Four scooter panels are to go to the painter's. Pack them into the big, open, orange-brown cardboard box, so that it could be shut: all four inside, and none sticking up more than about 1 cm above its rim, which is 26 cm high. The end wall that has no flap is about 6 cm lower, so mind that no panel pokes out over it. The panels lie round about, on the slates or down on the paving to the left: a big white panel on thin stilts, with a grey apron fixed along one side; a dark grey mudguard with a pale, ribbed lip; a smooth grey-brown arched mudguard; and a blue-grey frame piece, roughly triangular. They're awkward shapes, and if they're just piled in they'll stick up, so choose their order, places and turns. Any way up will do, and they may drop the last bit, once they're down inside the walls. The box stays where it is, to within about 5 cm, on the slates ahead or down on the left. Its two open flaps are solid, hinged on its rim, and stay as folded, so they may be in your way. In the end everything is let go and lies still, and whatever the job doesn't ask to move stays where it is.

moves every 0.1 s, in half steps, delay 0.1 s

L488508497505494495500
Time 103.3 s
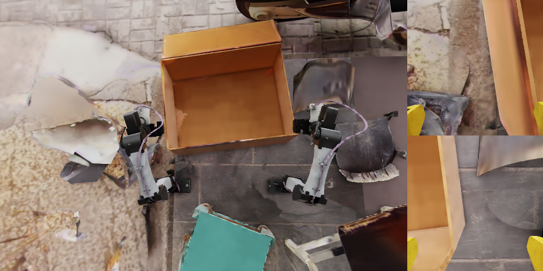C579 R594788317501590543600499500094 L415784318499587549600501500094

L478516495509486489500
L463528492516478482500
L457526493525472477500
L452524498531468475500
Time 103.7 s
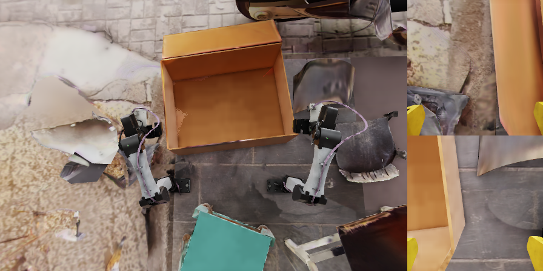C579 R594788317501590543600499500094 L409791315500587550599494511094

L451524506535468474500
L448524510537468474492
L446526512539468474492
L444524512539468476487
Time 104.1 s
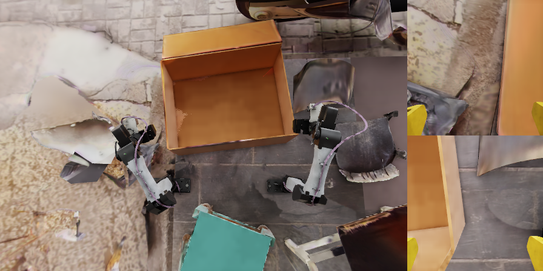C579 R594788317501590543600499500094 L399799313500580560593478530087

L445522510541468477491
L443520507541468477487
L441522505539466478491
L439520501539468478495
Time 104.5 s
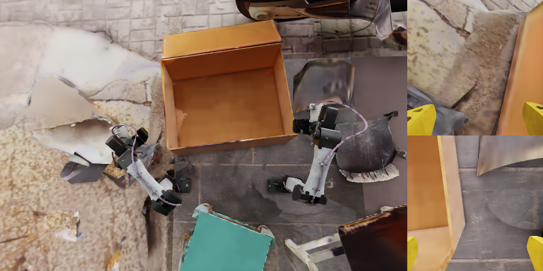C579 R594788317501590543600499500094 L390808310496572569580461545071

L440522499539468478500
L440520493541468479500
L445520490541470481500
L446520484543470481500
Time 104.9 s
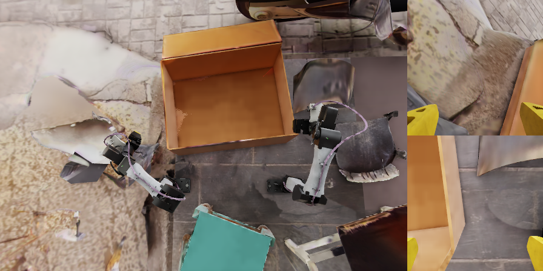C579 R594788317501590543600499500094 L380818306490563577563444554070

L448518480542472483500
L442518479542472483500
L438520479541472481500
L432520476537472480500
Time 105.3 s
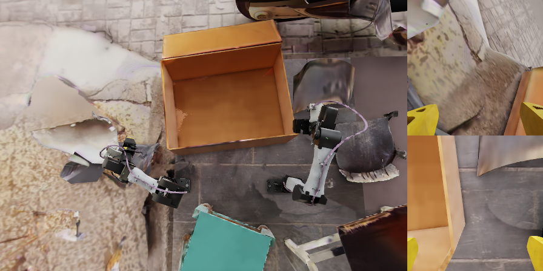C579 R594788317501590543600499500094 L372825300482552583543428555070

L431520474535472480500
L450502484527482489500
L452506478525480489500
L453510470526478487500
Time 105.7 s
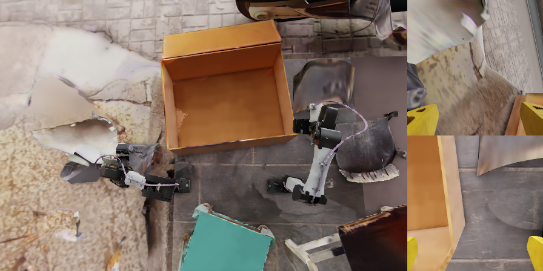C579 R594788317501590543600499500094 L363831296474545585526418551070

L461512473520482488500
L462520467522480484500
L460520463524480485500
L468516468520482486500
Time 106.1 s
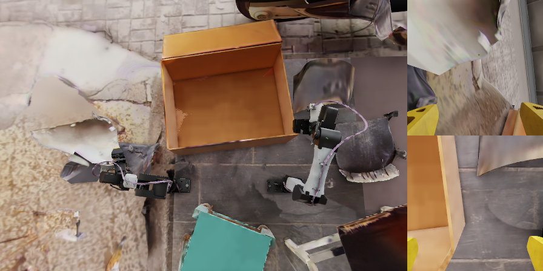C579 R594788317501590543600499500094 L356836289467541585510412546070

L470520462522480484500
L469520458524478485500
L476516465520484488500
L476524461522482484500
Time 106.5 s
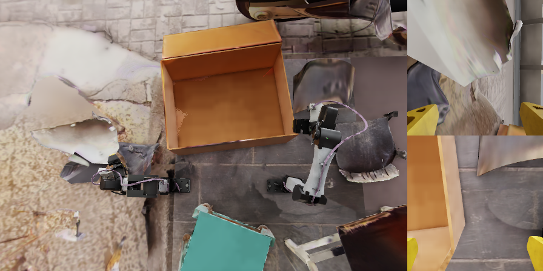C579 R594788317501590543600499500094 L351843282459539583493408539070

L478518461524482487500
L484518466521484488500
L488518468520484488500
L487510476519488492500
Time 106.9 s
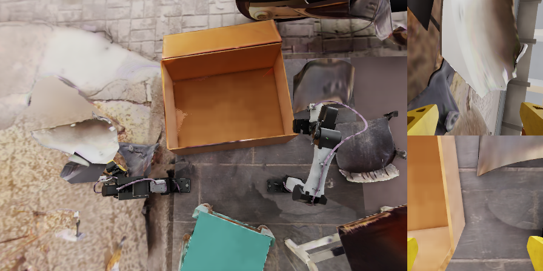C579 R594788317501590543600499500094 L348848276454535582481406530070

L487514474519486492500
L491514477517488492500
L496504485513494495500
L493500493510496499500
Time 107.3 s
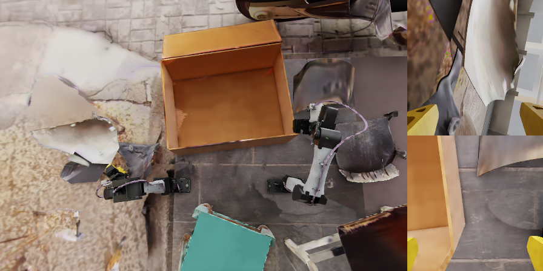C579 R594788317501590543600499500094 L346851272450533580473406521070

L492502497510496499500
L492508499510496497500
L492510497508496497500
L490508497508494497500
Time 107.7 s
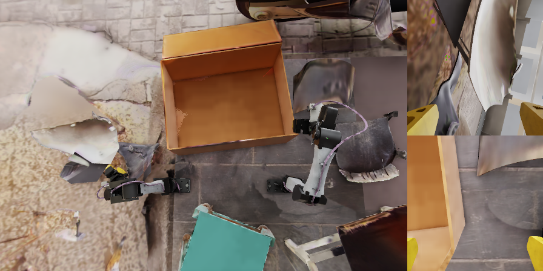C579 R594788317501590543600499500094 L345853272448531580470406517070

L490506497508494499500
L492504497506496499500
L496500498
L496496498
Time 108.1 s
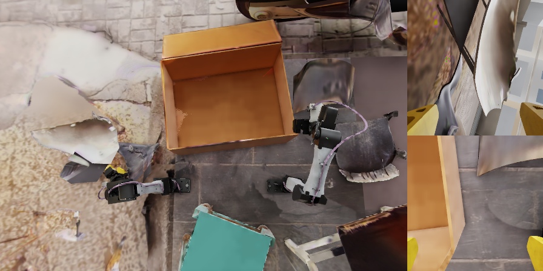C579 R594788317501590543600499500094 L344854272447530579468406514070

hold
hold
hold
L488508513
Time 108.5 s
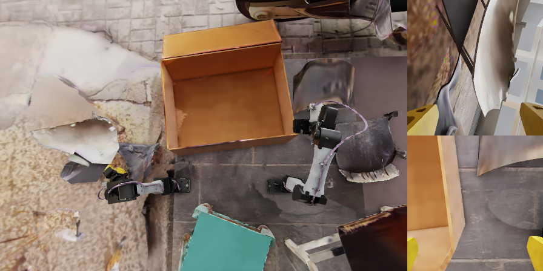C579 R594788317501590543600499500094 L344854272447530579468406513070

L477516527
L465522544
L456516551
L455506543497496506500
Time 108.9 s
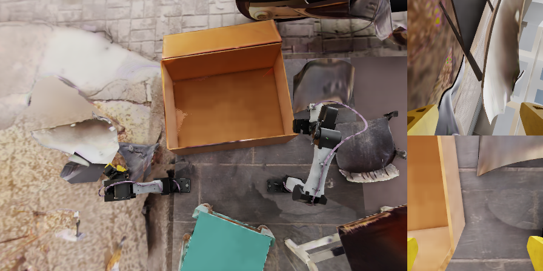C579 R594788317501590543600499500094 L341858277449530581466407514070

L458504531499494506500
L465502526500494504500
L469506523
L475504521
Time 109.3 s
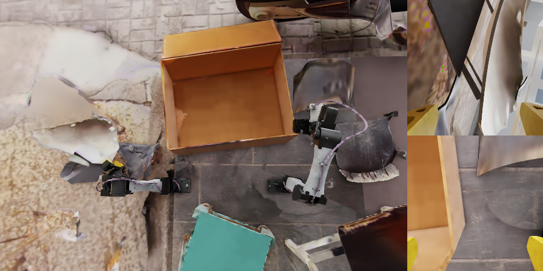C579 R594788317501590543600499500094 L336859282448530580467407513070

L478504518
L482504516
L484504516
L484504518
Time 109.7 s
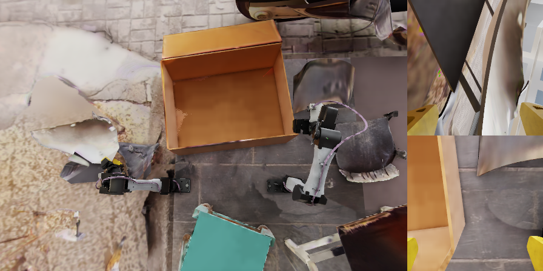C579 R594788317501590543600499500094 L334860285447530579467407513070

L484504516
L486502513
L491502507
L493500505
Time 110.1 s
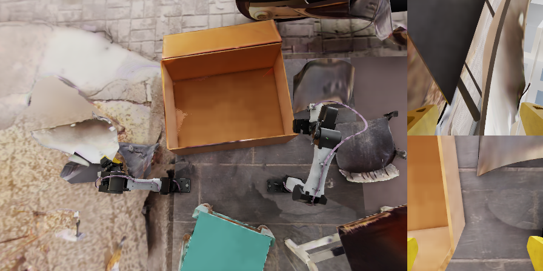C579 R594788317501590543600499500094 L333861286447530579467407513070

L493500505
L495500505
L495500505
L496500504
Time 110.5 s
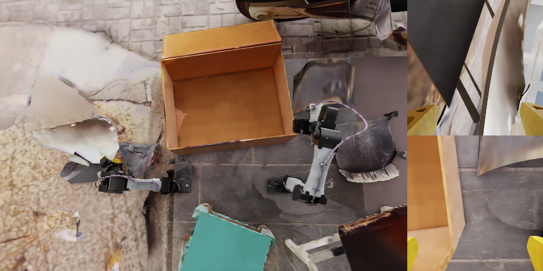C579 R594788317501590543600499500094 L333861287447530579467406513070

hold
hold
hold
hold
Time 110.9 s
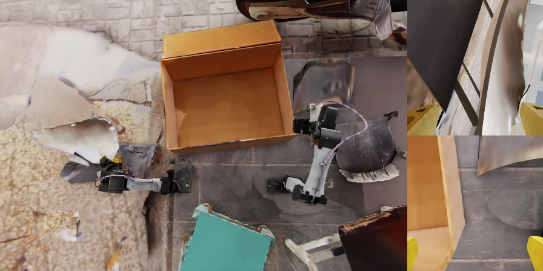C579 R594788317501590543600499500094 L332861287446530579468406513070

hold
L500500500500500500460
L502500500500500500460
L500500500500500500460
L500500500500500500468
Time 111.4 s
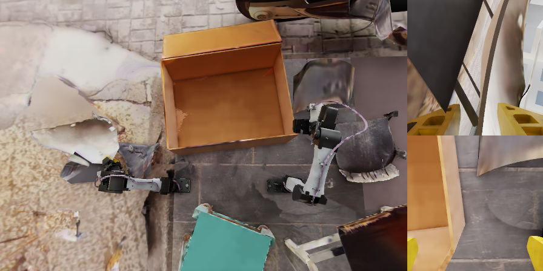C579 R594788317501590543600499500094 L332861287446530579468406513022

L500500500500500500478
L506510501498500496491
L506512499499500494492
L506512499499500494492
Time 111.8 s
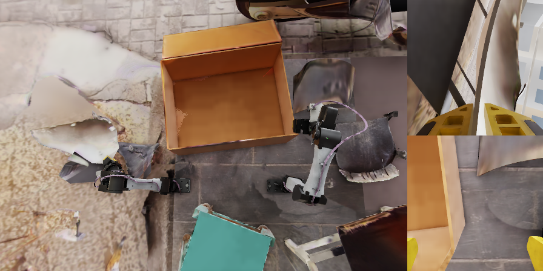C579 R594788317501590543600499500094 L331859287446528579471405513009

L506512499499500494492
L506492499499500494492
L506470499
L506436499499500494492
L506404499
L506374499
L502352500
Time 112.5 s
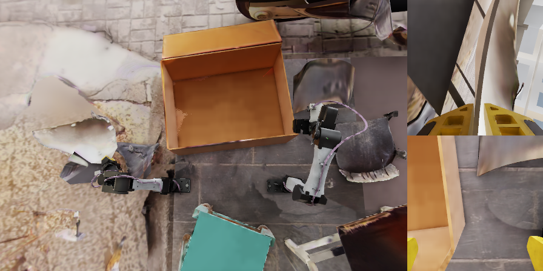C579 R594788317501590543600499500094 L332851286447533578464408515008

L500382502503502508492
L491408505504506517493
L481426508505506525493
L479430510505508527493
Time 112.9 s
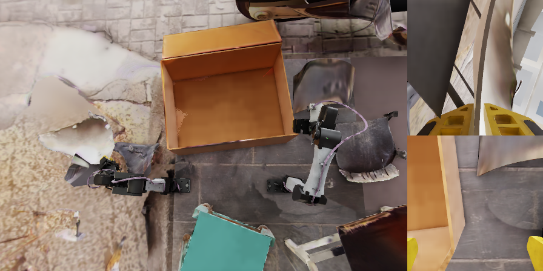C579 R594788317501590543600499500094 L335844286448538576456411515008

L481430508505508529493
L479430508505506529493
L481432508505506529493
L481434508505506529493
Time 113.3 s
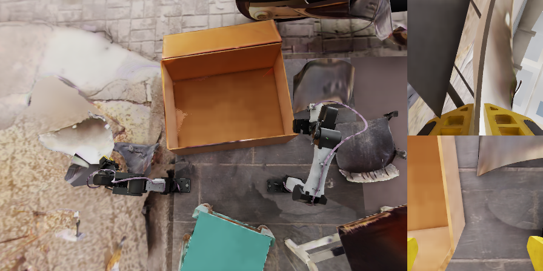C579 R594788317501590543600499500094 L335844286448539576456412515008

L481438508505506529493
L481444508505506527493
L483450508505506525493
L485456506503506525493
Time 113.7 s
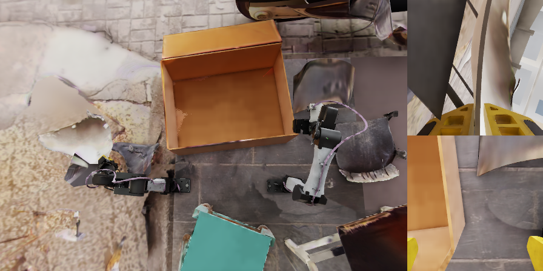C579 R594788317501590543600499500094 L334841286448537577458411514008

L487462505503504523493
L488470503502502520493
L488478501500500516493
L490484499499500512493
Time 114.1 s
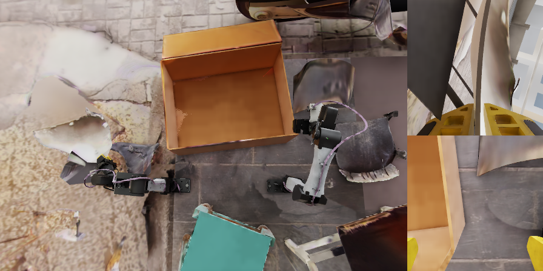C579 R594788317501590543600499500094 L333837287448532579464408513008

L492492497499498508493
L496498498
hold
L500504498
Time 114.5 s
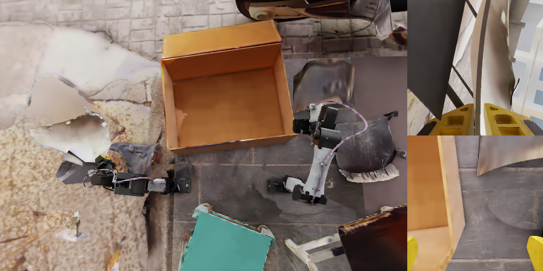C579 R594788317501590543600499500094 L332835287447529579468406513008

L500506498
L502508498
L502508498
R480488502505504509500 L509484511496500500493
R457476505508508517500 L517458524496502502493
R439464507511512523500 L531442542494504503493
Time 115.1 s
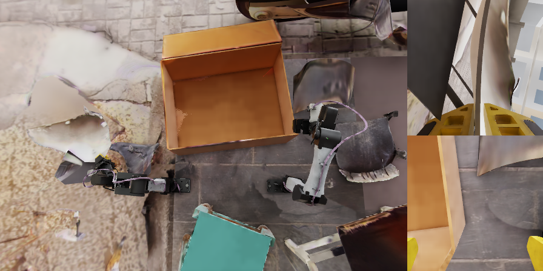C579 R593788317500590543600501499094 L333833288446530579469406514008

R429454506515514528500 L542440553493506505493
R427446504518516532500 L546452556492506503493
R446456500515516526500 L532484536493502495493
R445450502515516528500 L533496528491498491493
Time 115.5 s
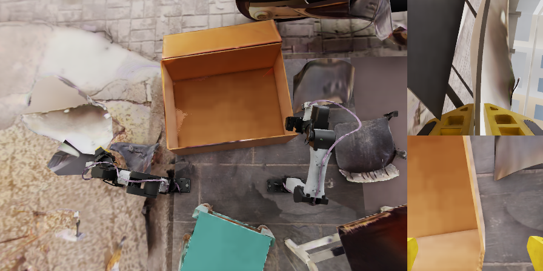C579 R582784318493588547599512494094 L340819299450525583480403517008

R441444505517516528500 L537500528489496491493
R431440508518516532500 L544490533489496493493
R443450505517514528500 L537490528493496495493
R445448506517516530494 L543488529494498497493
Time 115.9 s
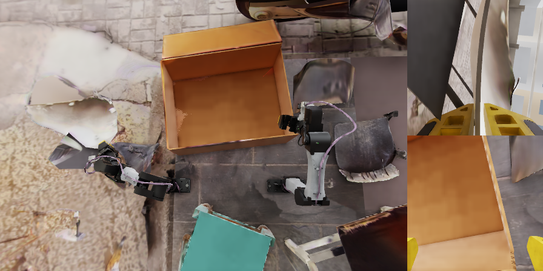C579 R573779319486585551597523489094 L347814305453526584482404520008

R443442507519518530494 L545490527492496497493
R432434510520518533500 L553490528490496497493
R450440510519516526500 L542498519493494495493
R454440511521518529493 L542500517493494495493
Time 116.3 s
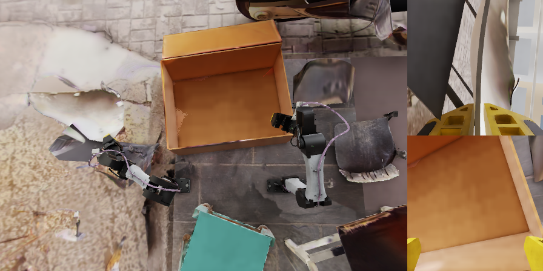C579 R563774319478580556592536486089 L357807312456525586488403522008

R454440513521520529493 L545500515493492495493
R442434513523518531500 L552498518493492495493
R456440513519516526500 L541502513495492495493
R458438513519520528494 L539496513496494496493
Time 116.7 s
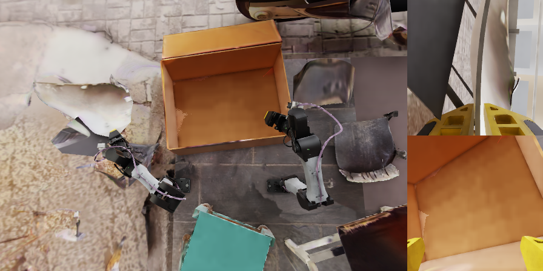C579 R554770320472574561587547483083 L367802317460524588493403523008

R456438513519520528494 L539494511497492494493
R444438514520520533500 L547488514495492493493
R458444513519518528500 L533490510497490494493
R460442515519520528500 L533478512499492494493
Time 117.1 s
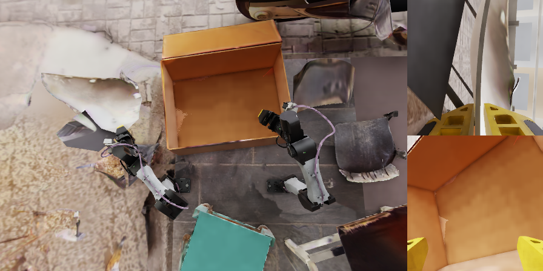C579 R546765321468568566580557481077 L378799320464524590495403524008

R456440513519522528500 L531466514499490494493
R446434512520522533500 L536450516501490494493
R458440513519520528500 L523448511504488496493
R462440514517522530500 L525438511506490499493
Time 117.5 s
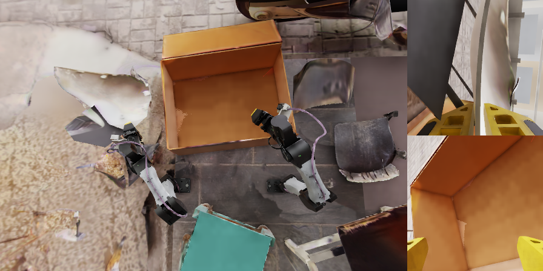C579 R537760320464560571571567479077 L388796324470527592494404526008

R460438511517524530500 L529434511506492499493
R449432506518524534500 L533430514506490499493
R463440508517522530500 L521440509506490499493
R467442508515522530500 L524440505506492499493
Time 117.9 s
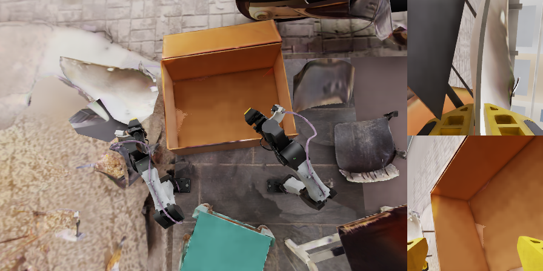C579 R529755319462553576562575478077 L397788327475524594496403524008

R467440506514522532500 L528438503504492498493
R456436501516522536500 L534434502504490498493
R466444502514518532500 L524442501506490499493
R470452513513518530500 L525442497506492501493
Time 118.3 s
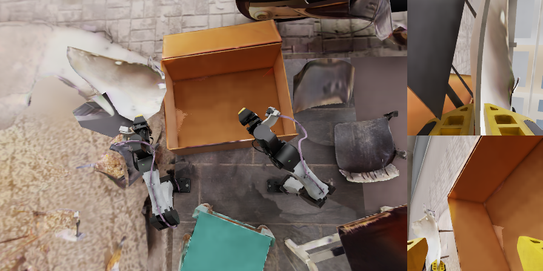C579 R521750318461545580551583478077 L407780328481523596498403523008

R469456521511518529500 L529440495506492501493
R461456524511516529500 L533436494506492501493
R465462520511512525500 L523444495506490501493
R482466514510510519500 L527444493506492499493
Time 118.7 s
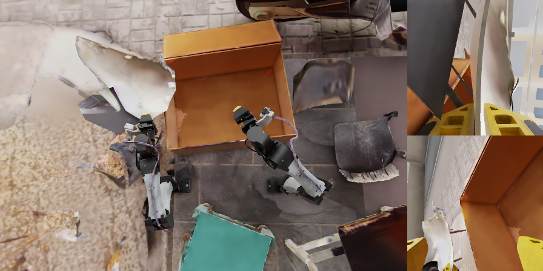C579 R516748320462540583542588477077 L417773328489520597502402521008

R497466508508508515500 L529444495504492498493
R501472506507506511500 L539444496502494496493
R502476504507506509500 L524454499502492496493
R502476504507504509500 L530460505500494496493
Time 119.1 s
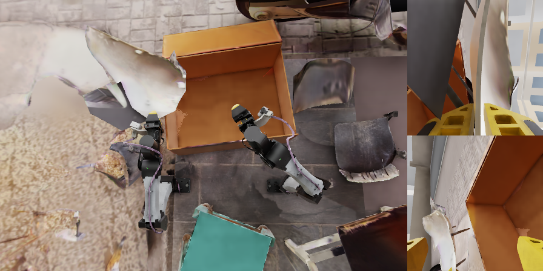C579 R515747321462538585539589477077 L428764326497517599504401517008

R502476504505504507500 L533470512495494495493
R500480502505504507500 L541474515491496495493
R500486500 L531484514492494497493
R500496500 L537488514490496497493
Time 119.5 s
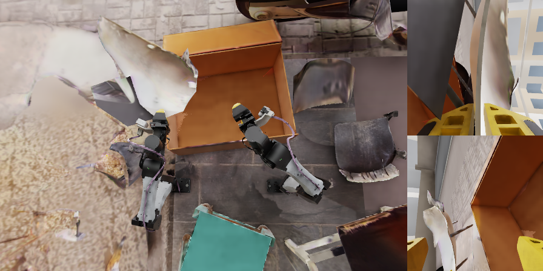C579 R515744322463534586535591479077 L438758327506517598504401516008

L540488517490494497493
L550484522488496497493
L536488520490494497493
L538494519490494497493
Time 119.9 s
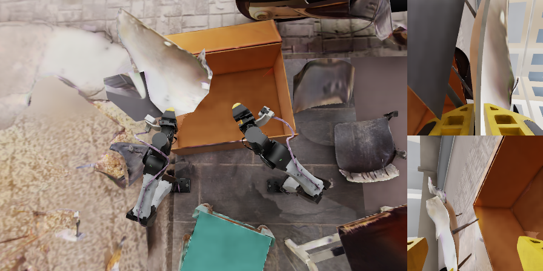C579 R515744322463533587535592479077 L450754327516519597505402518008

L542500519488494497493
L554500520486494498493
L542502521488492499493
L544508519488492501493
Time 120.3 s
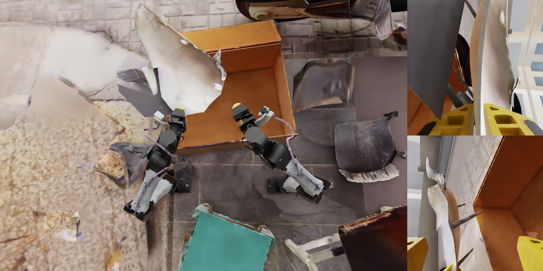C579 R515744322463534587535591479077 L462752328525522594506402521008

L544512517488492501493
L546512519488490503493
L542512519488490503493
L532514518490488503493
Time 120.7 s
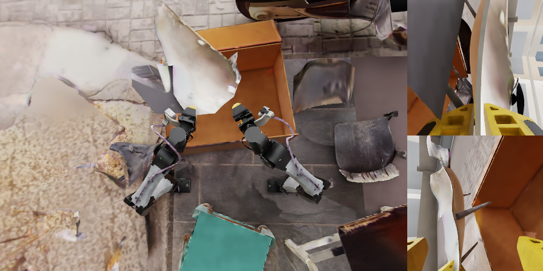C579 R515744322463534587535591479077 L473752328532525591507403524008

L520516518490486503493
L510516519492482503493
L504514521492480503493
L500514520493480505493
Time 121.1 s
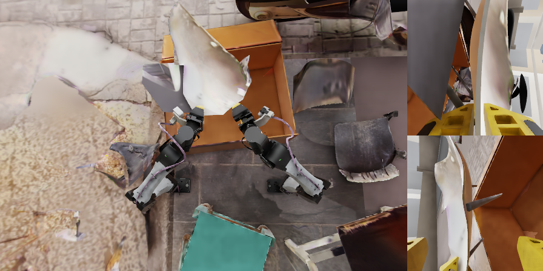C579 R515744322463534587535591479077 L480752327537528589508404527008

L498514520493480505493
L496514520493480505493
L498514520493480505493
L498516520493480505493
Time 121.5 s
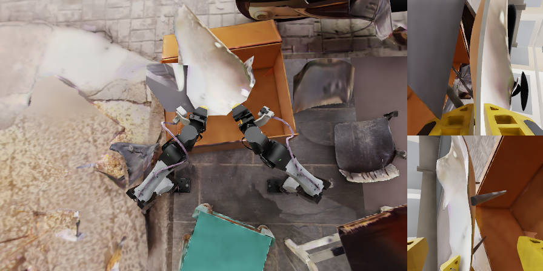C579 R515744322463534587535591479077 L483752327538529588508404528008

L494516519495480505493
L488518521495478505493
L481516522495478505493
L479516522495478505493
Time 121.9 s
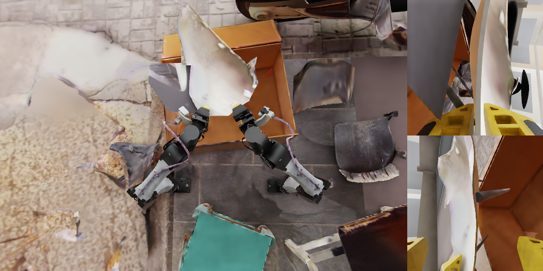C579 R515744322463534587535591479077 L484752326539529587508404528008

L479516522495478505493
L479516524495478507493
L479516522497478508493
L480512516499480506493
L479506510500484504493
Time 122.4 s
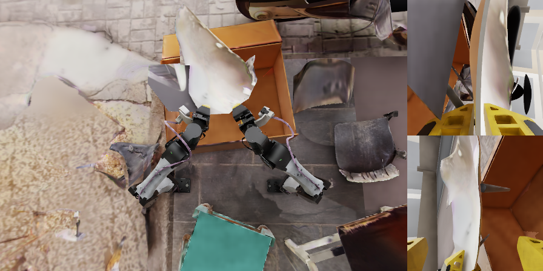C579 R515744322463534587535591479077 L484754329534532588509405531008

L483498504502488502493
L490498503502494502493
L496498502
hold
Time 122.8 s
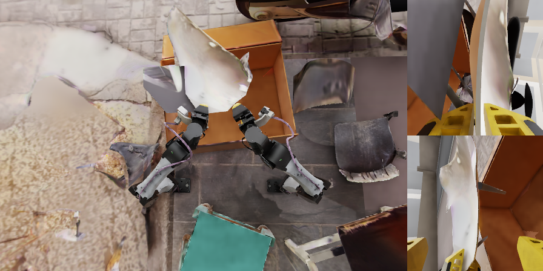C579 R515744322463534587535591479077 L482754330529532590508405531008

hold
hold
R497508510496496504500
R496516520493496509500
R483524540493494509500
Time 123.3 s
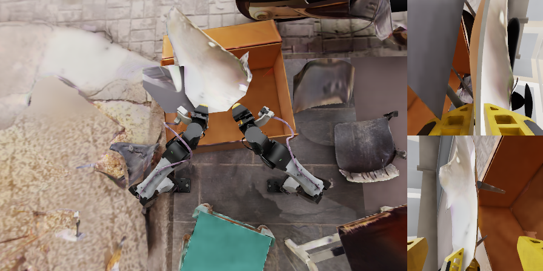C579 R515745322462535586535591478077 L482754330529532590508405531008

R471526559495496507500
R460522568497496508500
R449526573498496504500
R452522563500494504500
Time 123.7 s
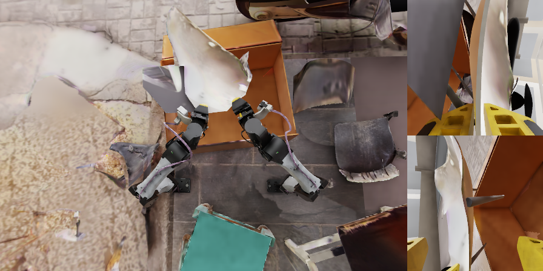C579 R513751331462538584533591474077 L482754330529532590508405531008

R462506550504496504500
R476488529505496507460
R486480518507496505460
R490482513505498505460
